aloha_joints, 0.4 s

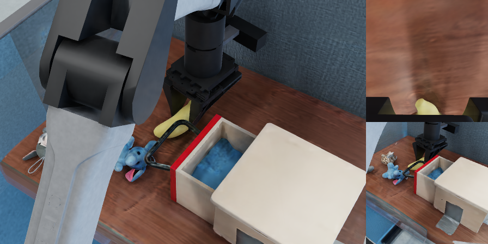R joints 8 135 109 -65 0 19, 401 68 19, -2 -1 -100, -20 -98 1, 33. Camera 0 -178 600, 53 33 -78, 52 -85 0
[0.134, 2.348, 1.900, -1.141, 0.002, 0.334, 0.45]

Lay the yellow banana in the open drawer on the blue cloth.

[0.134, 2.354, 1.926, -1.155, 0.002, 0.333, 0.30]
